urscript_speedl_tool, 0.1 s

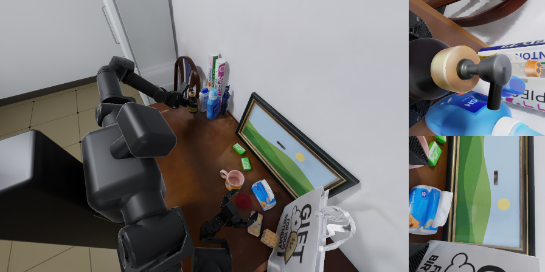R 213 760 205, 78 28 55, 57 1 -82, 108. L -78 837 941, 54 65 54, 72 -1 -70, 74. Camera 949, 0 80 60, 100 0 0

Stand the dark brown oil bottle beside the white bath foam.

speedl(in_tool([0.000, 0.000, 0.000, 0.00, 0.00, 0.00]), a=5) # right
rq_move(1) # right
speedl(in_tool([0.050, -0.122, 0.041, -0.22, 0.07, 0.21]), a=5) # left
rq_move(176) # left
